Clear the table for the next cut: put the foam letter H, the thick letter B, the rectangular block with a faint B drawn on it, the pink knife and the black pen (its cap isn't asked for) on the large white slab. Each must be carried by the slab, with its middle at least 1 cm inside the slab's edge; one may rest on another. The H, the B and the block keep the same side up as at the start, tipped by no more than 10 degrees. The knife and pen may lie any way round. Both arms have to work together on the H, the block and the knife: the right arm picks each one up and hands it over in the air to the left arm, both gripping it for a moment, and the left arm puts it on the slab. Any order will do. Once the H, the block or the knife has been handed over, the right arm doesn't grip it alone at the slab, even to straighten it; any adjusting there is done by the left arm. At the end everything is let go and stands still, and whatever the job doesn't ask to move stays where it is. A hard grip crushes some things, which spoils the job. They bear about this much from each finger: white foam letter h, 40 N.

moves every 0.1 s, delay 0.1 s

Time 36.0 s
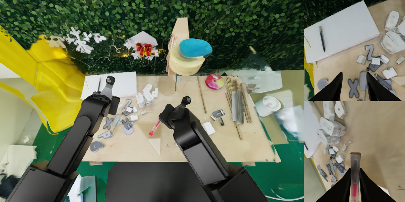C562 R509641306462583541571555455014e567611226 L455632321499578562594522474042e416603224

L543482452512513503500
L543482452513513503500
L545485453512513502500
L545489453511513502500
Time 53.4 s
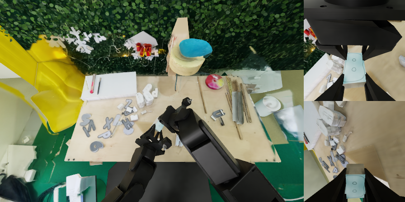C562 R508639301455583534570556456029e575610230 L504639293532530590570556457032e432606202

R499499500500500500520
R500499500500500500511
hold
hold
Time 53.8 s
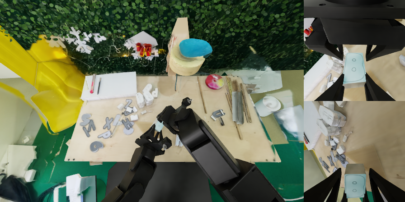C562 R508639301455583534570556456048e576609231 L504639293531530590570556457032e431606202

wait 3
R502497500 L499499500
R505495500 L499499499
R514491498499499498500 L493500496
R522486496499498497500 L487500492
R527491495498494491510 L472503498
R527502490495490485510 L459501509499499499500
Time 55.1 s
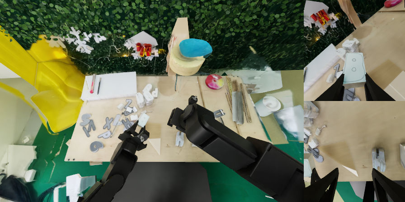C562 R524641293480597511592522468058e591599253 L482640304527531591580546461032e420603206

R521530488491489481500e501487526 L452498548497487489500
R518533491494493486500 L451500548496487489500
R511526493496497492500 L448502548496486490500
R506519495497500496500 L448500548496485490500
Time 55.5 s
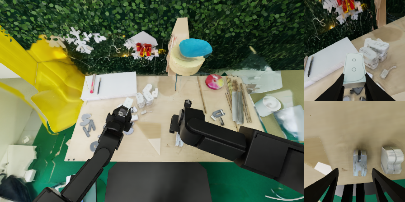C562 R530651291498600502598502479058e592595262 L464639322516532593593527474032e418604214

R503511496 L449502547495485489500
R502507494 L451501547496486488500
R500504494 L452503546496486489500
R500504494 L454505544495486489500
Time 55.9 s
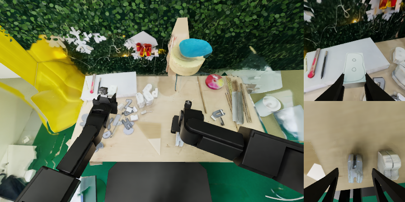C562 R532653292500600502598500479058e592595262 L445640340504536593599510492032e418604225

R500504494 L467513535496490491500
R499503495 L478520528497493494500
R499501498 L490529515497495496500
L497530508498497498500
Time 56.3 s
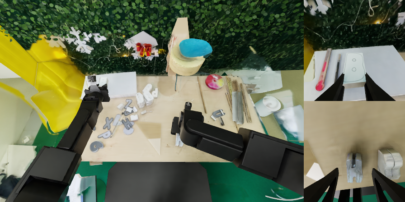C562 R531654290500600500598500479058e592595261 L434645352498538592600502502032e419603235

L501525502498499498500
L501519501
L501510501
L502506502
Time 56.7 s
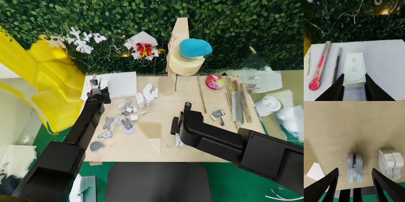C562 R531654290500600500598500479058e592595261 L433653353497540592600502503032e421604239

L504501502
L504500502
L504499502
L504499502
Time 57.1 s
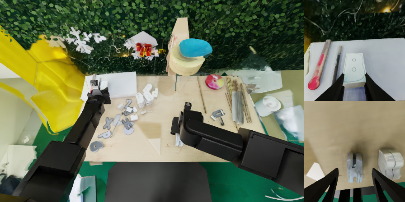C562 R531654290500600500598500479058e592595261 L433653353497540592600502503032e421604239

L504499502
L503500501
hold
hold
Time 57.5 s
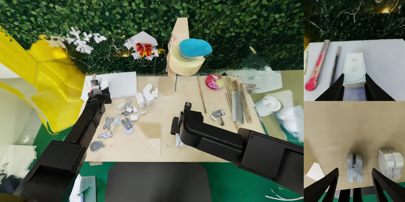C562 R531654290500600500598500479058e592595261 L434653353497540592600501503032e422604239

hold
L501498500
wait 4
R500503500 L501499500500500500528
R500507500 L500499500500500500528
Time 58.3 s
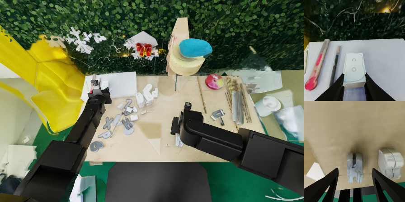C562 R531655290500600500598500479058e591596261 L434653353497540592600500503041e422604239

R500514500 L500499500500500500517
R500519501
R501516500 L500498499
R502512500 L500497498
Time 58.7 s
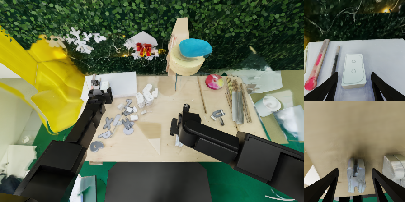C562 R531661290500600500598500479058e590598258 L434653353497540592600500503058e422604239

R501505501 L500490492
Re498503493 L500483487
R500499501500499500495e499502493 L499475477
R499499500500500500495 L495470470
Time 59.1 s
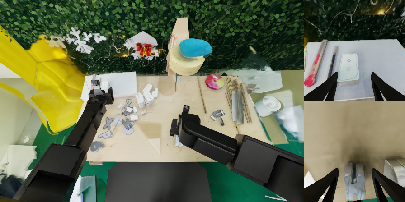C562 R531663291500600500598500479056e589599256 L438650349499542591600499502058e421604233

R500499501501500500492 L499466466502502503500
R500498502501500500492 L506466464504504506500
R500498501500500500492 L522469463505507509500
R500498501501500500492 L533475460505510510500
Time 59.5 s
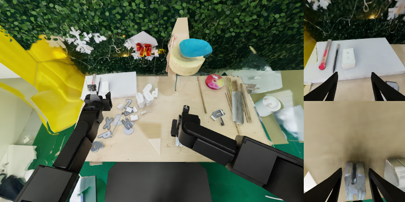C562 R531663291500600500598500479044e589599255 L440640336499540592600504499058e419604221

R500498501501500500492 L541478459504512509500
R499498500500500500492 L540479459504511510500
R499499500500500500492 L539478460505511511500
R499499500500499500492 L541479459504512510500
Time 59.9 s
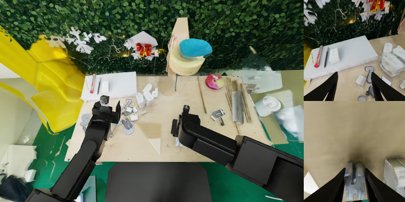C562 R531663291500600500598500479030e589599255 L458632319508534594596521484058e419603208

R500499500500500500492 L541480458504512510500
R500499500500500500493 L540480458504511510500
R500498500500500500494 L540483459503511509500
R500497500500500500495 L541486459503511509500
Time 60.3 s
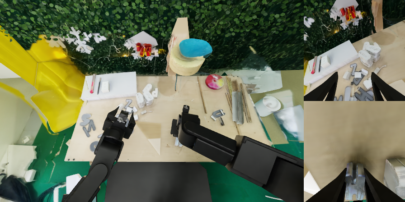C562 R531662291500600500598500479027e589599255 L476626303518532593588536470058e420601199

R500487500500500500495 L542497463504511509500
R501478501501500500506 L543510466503511508500
R494467505503499504500 L542522472502510509500
R494459511505501505500 L538533474500509509500
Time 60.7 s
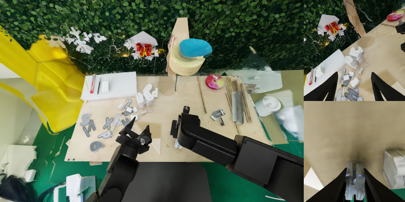C562 R530657289499600498597500477027e589599256 L493625291529527592577551461058e423602195

R486463515508505511500 L527530480499506507500
R474469516511508517500 L518523485499504505500
R469476513509514522500 L508511491500502503500
R459480508509514525500 L502506495
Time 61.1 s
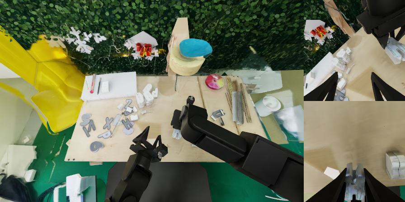C562 R526647296486598512593517469027e589600253 L501633287532529590571555457058e428603195

R463480512510515524500 L499502497
R468480513509514523500 L499501497
R479484510506511517500 L499501497
R486488506504508512500 L499502497
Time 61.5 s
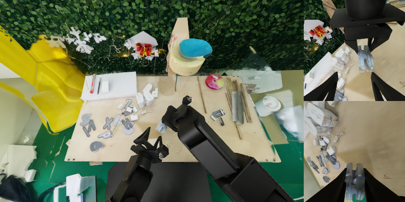C562 R511641301460587529576549458027e577609234 L501634286532529590571555456058e428603195

R494491504503503506500 L499502497
R499495500
R499495501
R499495501
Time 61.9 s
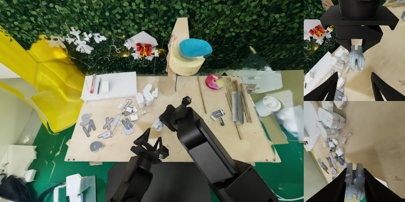C562 R509639302456583534571555456027e572610229 L501634286532530590571556456058e428603195

R499495501
R499495501
R500496501
R501497501
R501498501
hold
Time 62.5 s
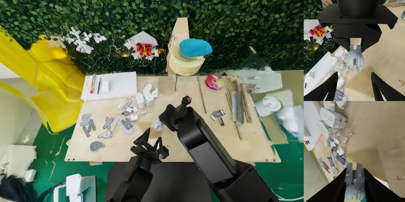C562 R509639302455583534570556456027e572610229 L501634285532530590571556456058e428603195

hold
L502501505
L504503509
L507506518
L510506528
L510504527
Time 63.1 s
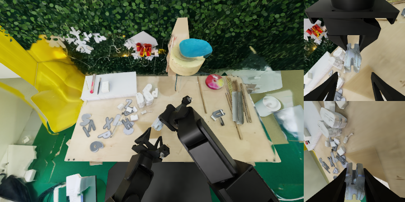C562 R509639302455583534570556456027e572610229 L503637290533530590570556456058e430605198

L507504520
L503502511
L501499508
L500497507
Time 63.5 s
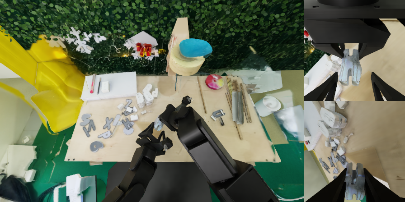C562 R509638302455583534570556456027e572610229 L505639293533530590569557456058e432607202

L500496507
L500496507
L500496507
L500496505500499500495
L500498502500499500495
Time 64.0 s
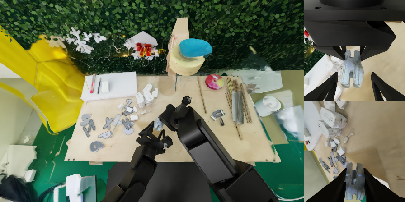C562 R509638302455583534570556456027e572610229 L505639295532530590570556456056e433607203

L500497501501500499492
L500499500500500500492
L499500500500500500492
L499499500500500500492
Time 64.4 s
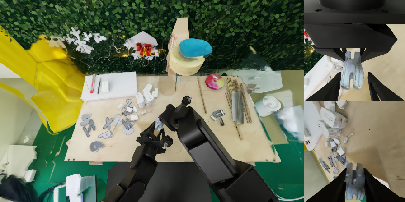C562 R509638302455583534570556456027e572610229 L505638295533529590570556456044e433607203

L499500500500500500492
L499498500500500500492
L500500499499500500492
L501499499500500500492
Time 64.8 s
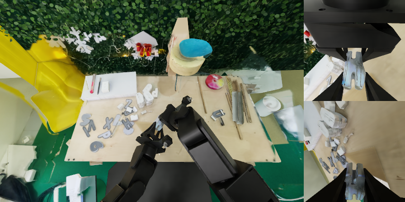C562 R509638302455583534570556456027e572610229 L505638295532529590571556457033e433607203

L501499499500500500492
L501499499500500500492
L501499499500500500495
L500499499500500500495
